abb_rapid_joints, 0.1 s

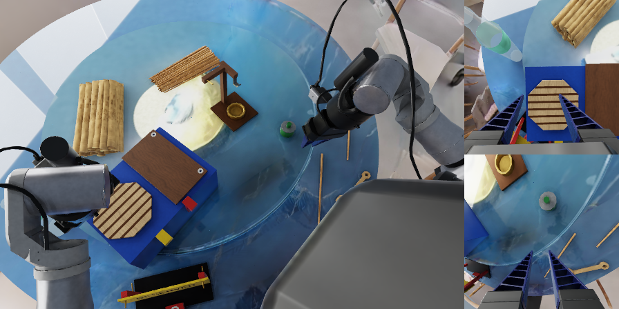R joints 8 -50 -27 -120 -66 95 -52, 271 -405 109, 30 12 -95, -49 -83 -26, 34. L joints -67 22 -25 -75 31 100 48, 536 94 171, 39 1 -92, 5 -100 1, 77. Camera 161 37 825, 31 -34 -89, -74 -67 0
T_ROB_R: MoveAbsJ [8.4,-49.9,-27.0,-120.3,-66.1,94.7,-51.7], vmax, fine, tool0;
T_ROB_R: g_MoveTo 33.7;
T_ROB_L: MoveAbsJ [-67.4,22.1,-25.4,-75.4,31.5,100.0,47.7], vmax, fine, tool0;
T_ROB_L: g_MoveTo 77.0;

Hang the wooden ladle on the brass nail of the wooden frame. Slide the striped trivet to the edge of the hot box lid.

T_ROB_R: MoveAbsJ [14.3,-47.4,-31.7,-113.5,-68.8,97.1,-44.4], vmax, fine, tool0;
T_ROB_R: g_MoveTo 31.5;
T_ROB_L: MoveAbsJ [-71.9,18.1,-27.4,-65.3,29.0,93.8,48.1], vmax, fine, tool0;
T_ROB_L: g_MoveTo 70.1;
